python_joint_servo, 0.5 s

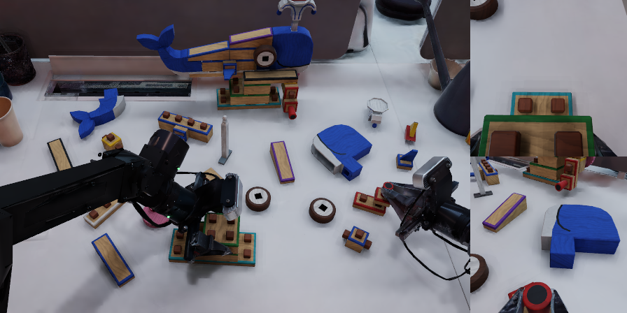R joints -18 113 48 38 -54 -24, 459 -299 74, 73 62 -28, 65 -76 1, 17. L joints -24 118 84 -34 41 61, 367 11 67, -4 -72 -69, -100 5 1, 73. Camera 6 2 707, 64 0 -77, 1 -100 1
right.servo_j([-0.311, 1.974, 0.841, 0.669, -0.937, -0.422])
right.gripper.move(0.017)
left.servo_j([-0.421, 2.062, 1.473, -0.593, 0.712, 1.065])
left.gripper.move(0.073)

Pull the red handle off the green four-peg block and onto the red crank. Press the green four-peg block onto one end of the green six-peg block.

right.servo_j([-0.313, 2.002, 0.823, 0.737, -0.940, -0.415])
right.gripper.move(0.002)
left.servo_j([-0.419, 2.061, 1.472, -0.591, 0.713, 1.063])
left.gripper.move(0.071)
